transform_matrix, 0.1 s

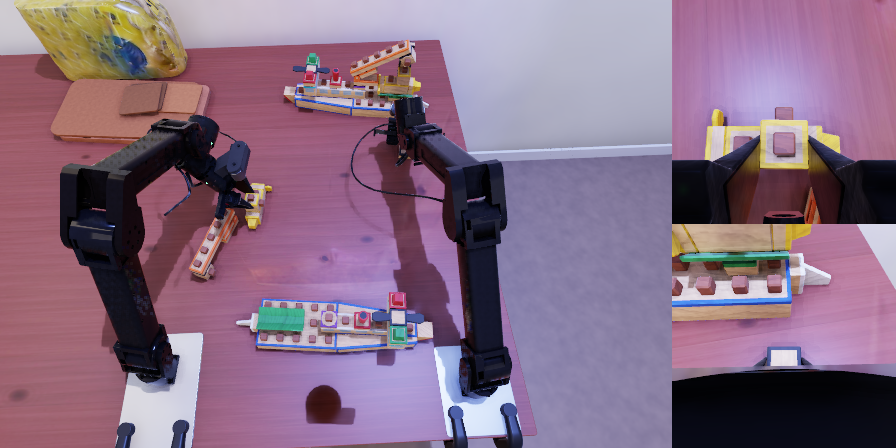R 614 -200 15, 71 -7 -70, -9 -100 0, 31. L 367 175 57, -2 -52 -86, -100 3 0, 31. Camera -110 -43 851, 47 2 -88, 4 -100 0
right matrix: 0.702 -0.095 0.706 0.614 -0.064 -0.996 -0.070 -0.200 0.710 0.004 -0.704 0.015; gripper: 0.031
left matrix: -0.024 -1.000 -0.017 0.367 -0.856 0.029 -0.516 0.175 0.516 0.003 -0.857 0.057; gripper: 0.031

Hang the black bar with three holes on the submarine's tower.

right gripper: 0.000
left matrix: -0.023 -1.000 -0.017 0.368 -0.861 0.029 -0.507 0.175 0.508 0.003 -0.862 0.057; gripper: 0.000
